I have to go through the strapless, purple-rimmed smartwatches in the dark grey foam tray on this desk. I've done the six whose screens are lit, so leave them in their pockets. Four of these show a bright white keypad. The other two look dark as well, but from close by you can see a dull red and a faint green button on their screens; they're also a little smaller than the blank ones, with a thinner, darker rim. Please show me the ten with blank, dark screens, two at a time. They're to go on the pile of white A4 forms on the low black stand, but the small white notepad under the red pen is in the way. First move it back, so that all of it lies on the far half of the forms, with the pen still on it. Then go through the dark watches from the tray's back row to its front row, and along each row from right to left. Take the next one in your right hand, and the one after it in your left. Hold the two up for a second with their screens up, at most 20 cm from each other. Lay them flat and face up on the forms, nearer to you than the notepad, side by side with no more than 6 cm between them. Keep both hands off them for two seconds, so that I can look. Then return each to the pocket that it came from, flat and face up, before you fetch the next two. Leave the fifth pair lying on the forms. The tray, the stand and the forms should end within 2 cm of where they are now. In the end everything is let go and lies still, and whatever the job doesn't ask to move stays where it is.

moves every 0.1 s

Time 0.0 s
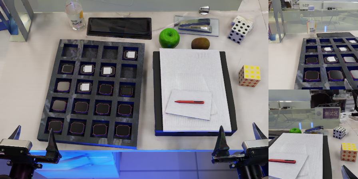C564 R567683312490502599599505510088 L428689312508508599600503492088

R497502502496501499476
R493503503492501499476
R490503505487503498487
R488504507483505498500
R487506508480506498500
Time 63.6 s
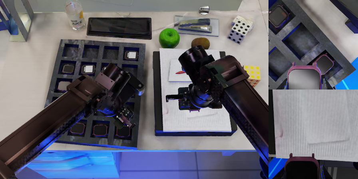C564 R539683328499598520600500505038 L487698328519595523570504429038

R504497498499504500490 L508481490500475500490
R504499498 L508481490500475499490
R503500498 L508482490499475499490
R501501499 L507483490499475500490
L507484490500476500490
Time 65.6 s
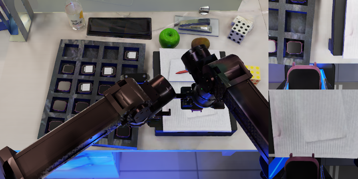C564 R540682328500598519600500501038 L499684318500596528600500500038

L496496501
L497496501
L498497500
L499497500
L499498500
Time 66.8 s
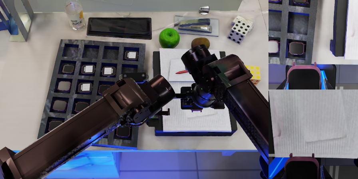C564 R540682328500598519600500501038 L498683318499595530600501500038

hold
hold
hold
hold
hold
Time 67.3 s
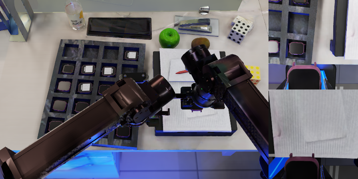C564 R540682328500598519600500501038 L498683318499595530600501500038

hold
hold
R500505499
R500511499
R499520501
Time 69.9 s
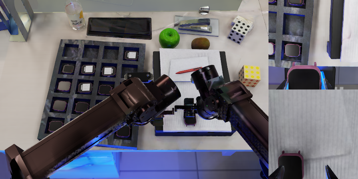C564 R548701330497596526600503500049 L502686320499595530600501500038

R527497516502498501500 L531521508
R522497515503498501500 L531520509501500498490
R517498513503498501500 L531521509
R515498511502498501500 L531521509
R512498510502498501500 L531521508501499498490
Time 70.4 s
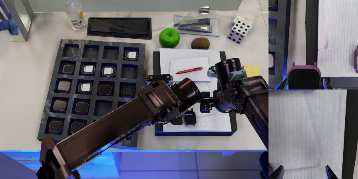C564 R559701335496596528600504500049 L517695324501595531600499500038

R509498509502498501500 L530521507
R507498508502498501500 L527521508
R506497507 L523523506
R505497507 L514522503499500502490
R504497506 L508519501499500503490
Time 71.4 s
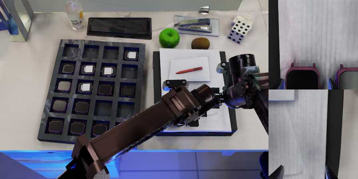C564 R565701338495596529600504501049 L528708327499595531600501500050

R500498504 L500505498
R498498503 L500503499
R498498502 L501500499
R498498502 L501493499501500498500
R498498503 L500487499502501496500
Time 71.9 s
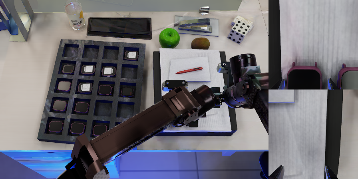C564 R565701338495596529600505501049 L527708327499595530600501500049

R499498502 L501479497502501495500
L504476495502502495500
L503481493501502496500
L502486492
L502491495
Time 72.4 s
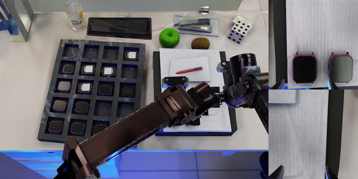C564 R565701339495595530600505502049 L528699326505594534600495499049

L501493495
L501494494500501499500
L501496493
L502494494
L502492496
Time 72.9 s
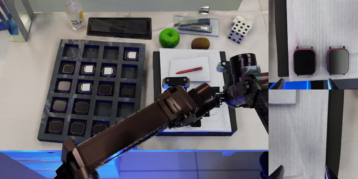C564 R565700339495595530600505502049 L528696324506594534600495497049

L501492496500501499500
L501495496
L501498497
L501498498
L501499498
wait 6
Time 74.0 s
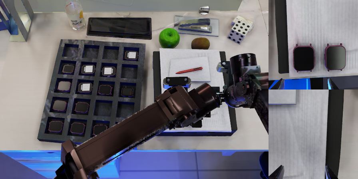C564 R565700339494595530600505502049 L528694323506594534600494497049

hold
hold
hold
hold
hold
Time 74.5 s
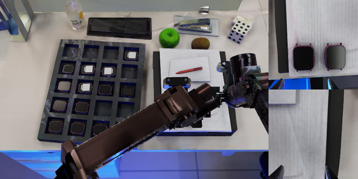C564 R565700339495595530600505502049 L528694323507594534600494497049

hold
hold
hold
hold
hold
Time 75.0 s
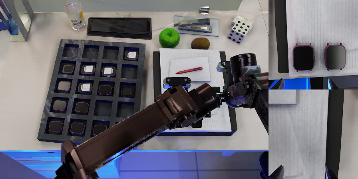C564 R565700339495595530600505502049 L528694323507594534600494497049

hold
hold
hold
hold
hold
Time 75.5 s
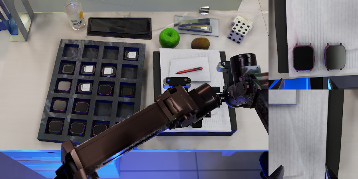C564 R565700339495595530600505502049 L528694323507594534600494497049

hold
hold
hold
hold
hold
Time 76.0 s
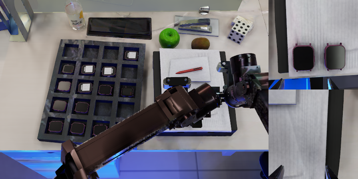C564 R565700339494595530600505502049 L528694323507594534600494497049

L499504502
L498508503
L499513506499500502500
L499516508498500502500
L498524509498499504500
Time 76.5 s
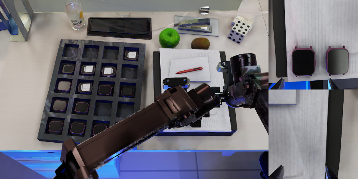C564 R565700339494595530600505502049 L528698324506594533600495498049

L498529509497499505500
L499526508498499505500
L499520507498499504500
L498514506499500503500
L497513504499500503500
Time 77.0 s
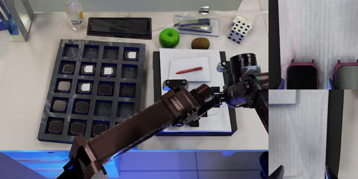C564 R565700339494595530600505502049 L528707327501595530600499499049

L497511503
L498510503
L499508503
L499506502
L498505502499500502480
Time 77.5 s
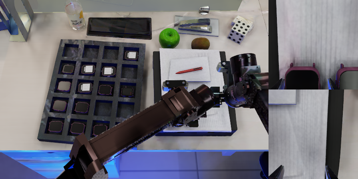C564 R565700339494595530600505502049 L528709327500595530600500499045

L498504502499500502480
L497505501499500502490
L497505500499500502492
L497505501499500502492
L497504501499500501492
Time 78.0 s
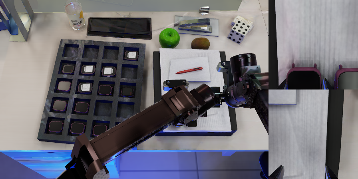C564 R565700339494595530600505502049 L528709328500595530600500499038

L497497500500500500490
L496490501501501499490
L488484503501508499490
L481479505501515500490
R494500497 L480480508502520498490
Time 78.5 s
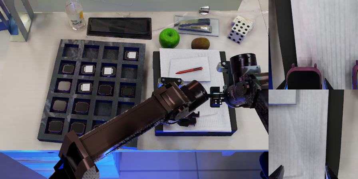C564 R565700339494595530600505502049 L521706328501596528599503488038

R488500493 L483485508503522497490
R477499487 L484491507503524498490
R471499483 L484492508503524498490
R471500482 L484491508503524498490
R476501483 L484491508503524497490
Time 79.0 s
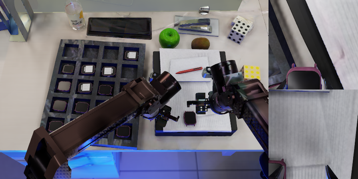C564 R552699333493595531600506504049 L509705331510596526589503454038

R482501486 L484492508503524497490
R485501488 L484493508503524497490
R488501490 L483495508503524498490
R490501492 L483497508503525498490
R492501493 L483499507504525498490
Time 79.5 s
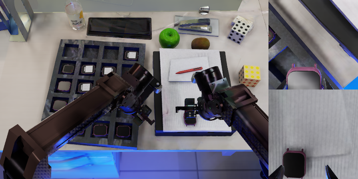C564 R545698329493595531600506503049 L497707333518596521567503426038

R494502493 L483500508504525497490
R495501494 L484500508504525497490
R496502495 L484501508504524497490
R496502495 L484501507504524497490
R496501495 L484501508504525497490
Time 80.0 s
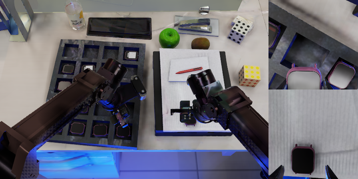C564 R542698327494595531600506503049 L485712336524596514537504407038

R496501495 L484501508504525497490
R497501496 L486501507504523496490
R499501497 L493499504503517496490
R501501498 L496498504502514496490
R502501499 L496499504502513497490
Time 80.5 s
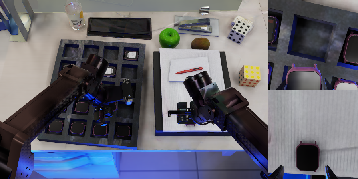C564 R540698326494595530600506503049 L477714338529595509511506401038

R502502499 L495500503501512497490
R502502499 L497499503501510497490
R501501499 L499498502501509497490
L500497503502508497490
L500497503501507497490
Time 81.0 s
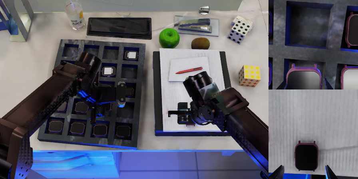C564 R541698325495595530600505502049 L473716339530595505498506400038

L500498503501507497490
L501497502501506497490
L504496501501504497490
L506495501501502497490
L506495501501501497490
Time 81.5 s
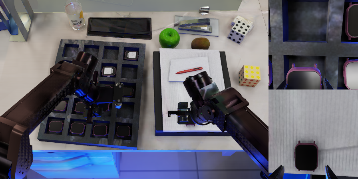C564 R541698325495595530600505502049 L471716339530595504492507401038

L506495501500501497490
L506495501500500497490
L505496501
L503498500
L502498501
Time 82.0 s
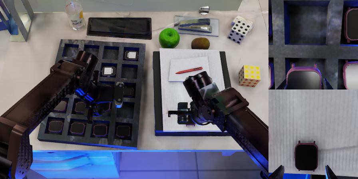C564 R541698325495595530600505502049 L472716339532595504492507401038

L501498501
hold
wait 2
R501504500 L498502501
R501508500498500499500 L496505501498501500490
R500513502497500498500 L496509501497501501490
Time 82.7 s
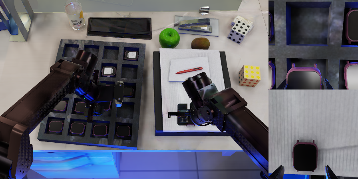C564 R541700325496596529600504502049 L473715340533594504492507401038

R500516504496500498500 L496513500496501502490
R500515505496501498500 L497515499496501502490
R500514505496501498500 L498516499496500502490
R499510505497500499500 L498514499497500502490
R500508505498500499500 L498512500497500501490
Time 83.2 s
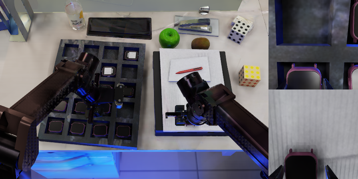C564 R541708326500598521600500501049 L472722340531595497492500400038

R500505504499500500500 L499508501498501501514
R499503504499500500500 L499506500
R499500503 L498504499
R499499502 L498503500500500501493
R500499501500500501481 L498503500500500501493
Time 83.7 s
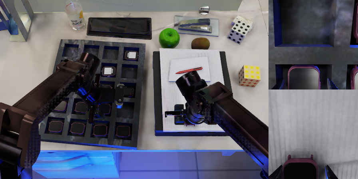C564 R541709327501598519600499501045 L472723340530595496492499400046

R500499501500500501481 L498503500500500501495
R500499501500500501489 L498503499
R499499500500500500492 L498503499
R499499500500500500492 L498503499
R500500500500500500492 L498502500
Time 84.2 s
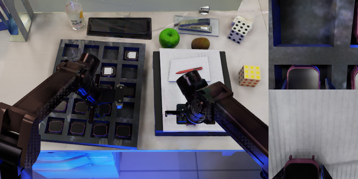C564 R541709327500598519600499500038 L472724340530595496492498400043

R499493500502500501490 L499495500502500500500
R499486500505499502490 L499487500503500499500
R491479502504493502490 L495476501506500498500
R483477504503486501490 L490469501507500498500
R477486504501481500490 L478477501505500499508
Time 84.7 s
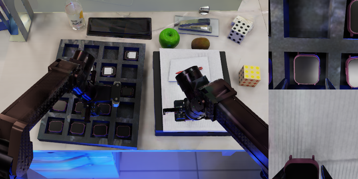C564 R537701329496597524599502511038 L469716340532595503492505400044

R475495504500478498490 L468487499502500500508
R474501504499477498490 L463495498501500501500
R474501505500477499490 L465495498
R474500505501477499490 L472495499
R473500506501477499490 L477495499501501500500
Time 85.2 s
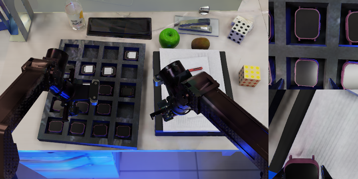C564 R525701331490597522589499545038 L453714341530595505494507400050

R473500506501477499490 L483496498
R474501505500477499490 L485496498
R473501504500476499490 L488496498
R473501504501476500490 L490496498
R473501504501477500490 L493496498501501499500
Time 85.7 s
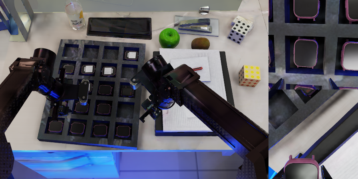C564 R512702335484597518568498574038 L446714341530595505493508401050

R473501505501477500490 L494497498
R473505505500477500490 L495497499
R473508504500476500490 L495497499
R474514503501477500490 L494496499
R475516502501478500490 L494496499
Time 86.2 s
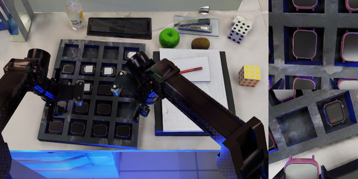C564 R501706337479597512541497591038 L442714341529595506493508401050

R481512502501484500490 L497496499
R484509503501487501490 L500496499
R486508503501489501490 L502496499
R487509502500490501490 L501496499
R488507501500491501490 L501496500
